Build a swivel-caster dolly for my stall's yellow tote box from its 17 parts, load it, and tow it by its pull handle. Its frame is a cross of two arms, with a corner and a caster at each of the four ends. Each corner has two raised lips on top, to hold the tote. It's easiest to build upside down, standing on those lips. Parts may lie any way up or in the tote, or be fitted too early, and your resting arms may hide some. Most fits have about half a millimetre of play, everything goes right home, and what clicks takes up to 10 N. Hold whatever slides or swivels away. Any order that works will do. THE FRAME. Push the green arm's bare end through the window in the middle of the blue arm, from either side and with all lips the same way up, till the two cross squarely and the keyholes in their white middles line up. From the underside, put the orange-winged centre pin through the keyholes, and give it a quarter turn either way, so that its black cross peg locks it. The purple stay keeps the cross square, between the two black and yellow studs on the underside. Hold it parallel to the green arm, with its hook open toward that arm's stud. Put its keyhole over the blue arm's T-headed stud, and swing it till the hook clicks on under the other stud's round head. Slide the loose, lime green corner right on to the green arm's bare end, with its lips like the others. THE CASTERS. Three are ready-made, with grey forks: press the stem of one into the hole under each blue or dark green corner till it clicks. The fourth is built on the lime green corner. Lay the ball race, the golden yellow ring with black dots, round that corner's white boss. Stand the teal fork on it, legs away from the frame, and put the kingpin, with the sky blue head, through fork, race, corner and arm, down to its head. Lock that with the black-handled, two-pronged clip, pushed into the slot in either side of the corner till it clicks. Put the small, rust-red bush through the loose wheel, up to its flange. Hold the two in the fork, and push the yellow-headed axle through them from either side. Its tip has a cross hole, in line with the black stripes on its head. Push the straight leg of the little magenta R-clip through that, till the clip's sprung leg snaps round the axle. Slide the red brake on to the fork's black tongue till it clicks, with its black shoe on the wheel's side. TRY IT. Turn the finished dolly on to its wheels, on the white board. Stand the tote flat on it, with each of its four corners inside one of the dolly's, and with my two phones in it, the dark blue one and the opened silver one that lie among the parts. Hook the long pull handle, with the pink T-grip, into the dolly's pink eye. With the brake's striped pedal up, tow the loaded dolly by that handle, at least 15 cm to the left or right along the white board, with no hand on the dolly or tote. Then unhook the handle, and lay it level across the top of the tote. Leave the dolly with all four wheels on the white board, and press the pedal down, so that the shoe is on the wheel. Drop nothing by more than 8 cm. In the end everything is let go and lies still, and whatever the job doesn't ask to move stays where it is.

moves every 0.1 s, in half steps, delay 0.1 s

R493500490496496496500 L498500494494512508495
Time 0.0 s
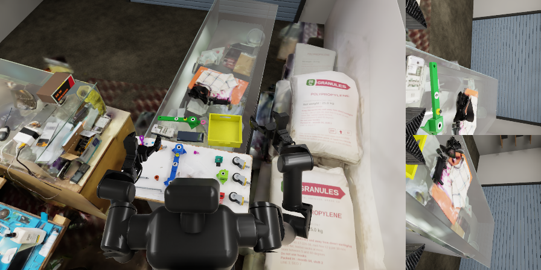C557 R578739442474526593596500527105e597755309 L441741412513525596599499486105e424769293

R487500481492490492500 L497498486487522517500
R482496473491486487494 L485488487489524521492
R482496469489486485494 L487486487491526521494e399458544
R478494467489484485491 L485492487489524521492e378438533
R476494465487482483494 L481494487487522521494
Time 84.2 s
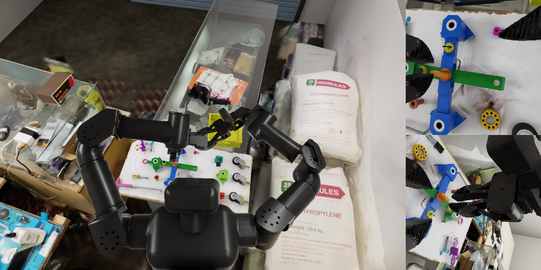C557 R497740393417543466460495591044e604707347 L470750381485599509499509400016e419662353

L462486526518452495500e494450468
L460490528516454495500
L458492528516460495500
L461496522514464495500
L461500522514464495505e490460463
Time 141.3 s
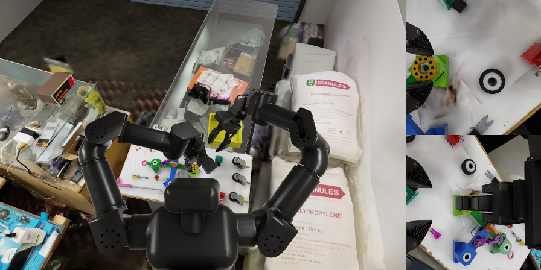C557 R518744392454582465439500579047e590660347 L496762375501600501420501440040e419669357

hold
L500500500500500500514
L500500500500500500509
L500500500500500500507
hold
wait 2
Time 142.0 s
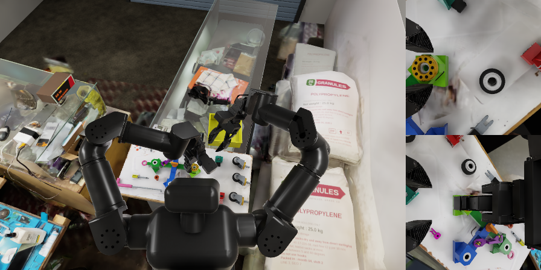C557 R518744392454582465439500579047e589660348 L496762374501600501420501440047e419669356

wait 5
R506510500508486496500 L500498500
R510522501514474495500 L500494500
R508524500516470495500 L500488500
R508524502516470493500 L500484500
R508522502516470493506 L500478500
R508522502514470493506 L502474500
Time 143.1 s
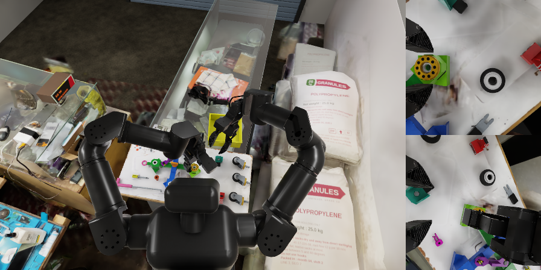C557 R521750392469589468420494560048e587662350 L496759374501600501420501440047e419667356

R508522500512468493505 L502474500
R508524502512468493500e491520515 L502474500
R508524502510468493500e491522515 L502476500
R506522500510468495500 L502478502
R506520500508470494500 L502484500
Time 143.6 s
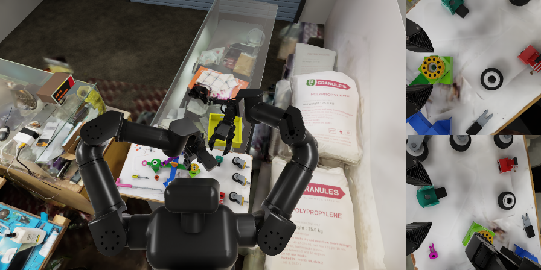C557 R524757392485595471406495533053e583665354 L496754375501600501420501440047e418665355

R504516500506474494500 L502490500
R506516502504480494500 L500494500
R502508502502490498500 L500494500
R502508502502488496500 L502496500
R504510500502484496500
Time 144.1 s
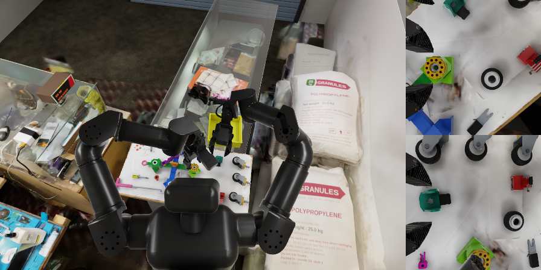C557 R526760392493596473401498517053e580667356 L496753375501600501420501440047e418665354

R504512500502482496500
R506512502504484494500
R500504500502492498500
hold
hold
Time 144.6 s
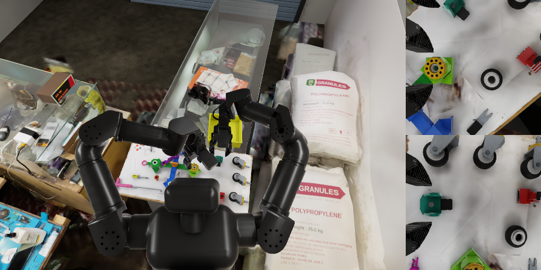C557 R527762392499597474400500507053e578669358 L496753375501600501420501440047e418665354

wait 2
R498514498
R498526494498498500500
R500530492
R500524494
R500518496
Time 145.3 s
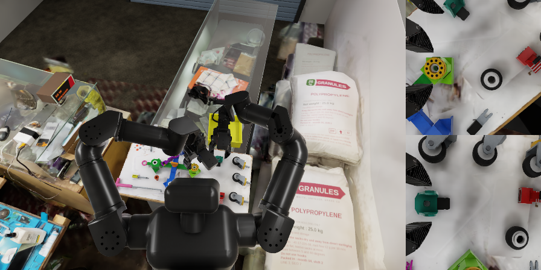C557 R526766391498596474400500506053e577670359 L496752375501600501420501440047e418665354

R500516494
R500516494
R502516494
R502510496
R502508496
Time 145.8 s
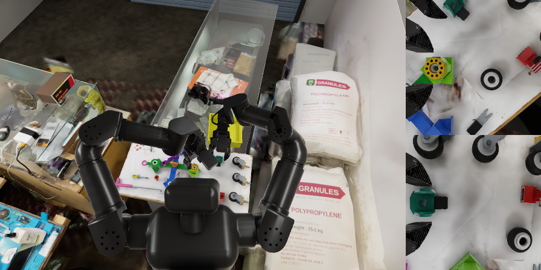C557 R526770390498596474400500506053e577672359 L496752375501600501420501440047e418665354

R502510496
R502508496498500500460
R504504498498500500460
R504502500500500498460
R504502500500500498463
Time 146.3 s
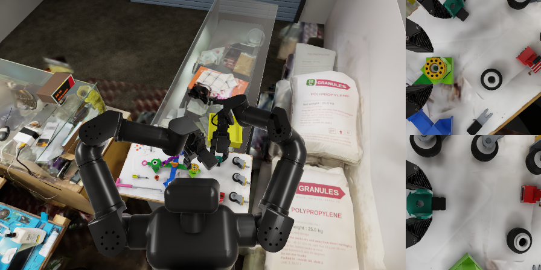C557 R526771390498596473400499506037e577672359 L496752375501600501420501440047e418665354

R504502500500500498463
R504500500500500498463
hold
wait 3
R500490500 L473490512500506500493
R500480500 L448480527502512500493
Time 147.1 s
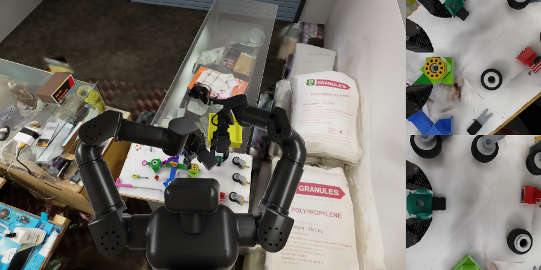C557 R526771390499596473400501506037e577672359 L495752375501600500419501441047e417665354

R496472500 L438478538504514500495
R496482500 L461488522502508500500
R488474493 L459490524502508500500
R479462487 L446490529502516500500
R475454488502496502490 L436488538504514500500
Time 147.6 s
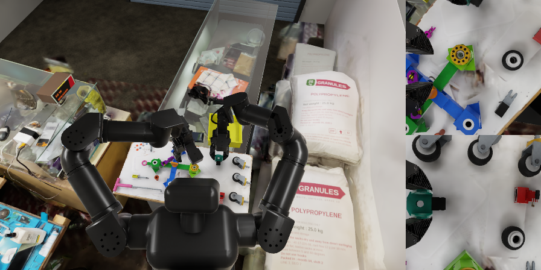C557 R525764388499596473400501506037e577668358 L481747382502600502412503453041e404666348

R480470493 L459494524502508500500
R473468488 L459500524502508500489e471522488
R463460482500496502490 L444506531502514502489
R457452479502494502490e492480494 L436508534502514500492
R471468486e498490496 L459506522502508500500
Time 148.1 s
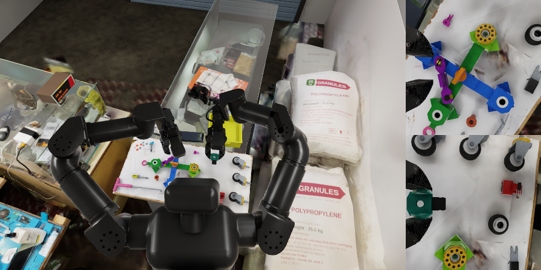C557 R518755385500596473400501503037e575663356 L468746390502600505407503465032e395670344

R465476482500496502490 L459516522500508500495
R455476475 L448524527502514502495
R444472471502494502490 L436528534502514502500
R465482482502494502490 L461520520500508500500
R465496482e492506506 L461526520500506500500
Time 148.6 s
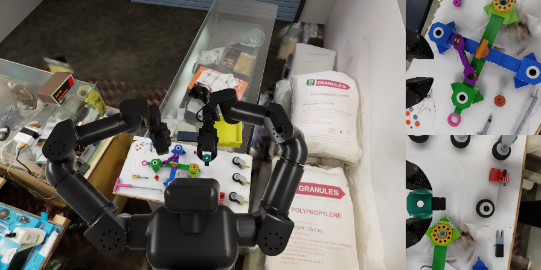C557 R509750380501597474400501500037e571660355 L457750396502600506404503474027e390675342

R457508477500496502490e487512509 L452534525502514502500
R452512471500492502490 L444538527502512502500
R465508480 L463526518500506500500e490526499
R477506485 L469524514500506500500e492524502
R481508489e500516508 L473524514500508500500
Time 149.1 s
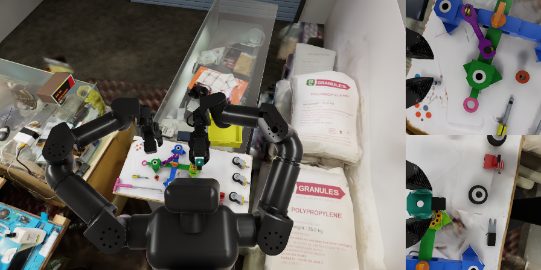C557 R501752375501597474400501498037e568661357 L446757402502600508401503484027e388679341

R481508489500496502490e499520510 L473522512500504502500
R483506489 L479518511502504502500
R486504493 L484518507
R488504495 L484516505500502500500
R488504495 L486514505
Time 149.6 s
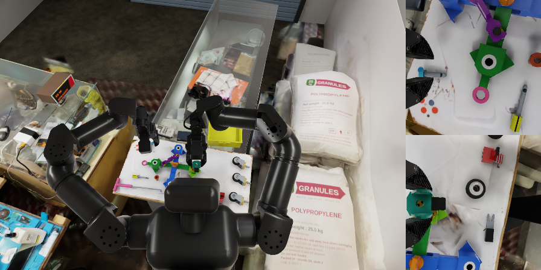C557 R498754374501597474400501497037e567663358 L442760405502600509401503488027e388681341

R488504493e504518508 L486512505500502500500
R488502493e506520508 L488512505500504500500
R488502493 L486512505
R492500498 L490510503
R496500498 L496506500
